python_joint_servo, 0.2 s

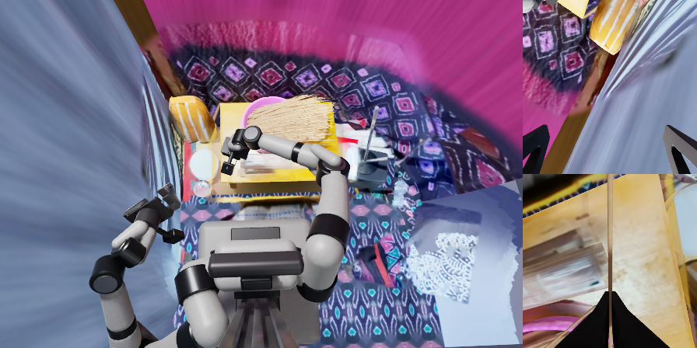R joints -61 13 -75 -81 -29 -8 -74, 427 75 91, 0 -1 -100, 32 95 -1, 2. L joints -161 148 -116 -141 -28 -54 -75, 191 271 405, 78 5 -62, -38 83 -41, 89. Camera -5 -4 1196, 31 -1 -95, -1 -100 1
right.servo_j([-1.063, 0.233, -1.309, -1.413, -0.507, -0.142, -1.291])
right.gripper.move(0.002)
left.servo_j([-2.818, 2.583, -2.019, -2.457, -0.491, -0.951, -1.310])
left.gripper.move(0.089)

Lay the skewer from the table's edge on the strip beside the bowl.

right.servo_j([-1.011, 0.029, -1.229, -1.129, -0.653, -0.479, -1.269])
right.gripper.move(0.000)
left.servo_j([-2.818, 2.578, -2.014, -2.450, -0.487, -0.954, -1.307])
